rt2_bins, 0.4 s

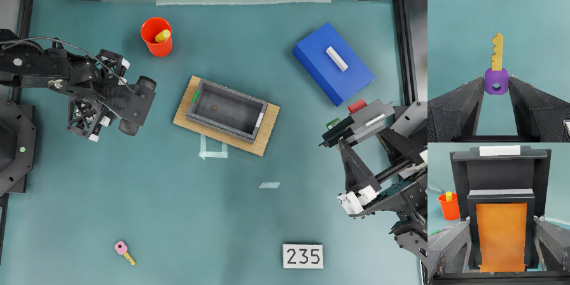R -20 -221 222, 86 50 1, 50 -86 -2, 48. L 67 184 83, 4 -14 -99, -93 36 -9, 19. Camera -149 -7 769, 21 1 -98, 0 -100 -1

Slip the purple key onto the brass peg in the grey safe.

0 128 128 128 128 128 128 236 133 89 131 135 131 130 255
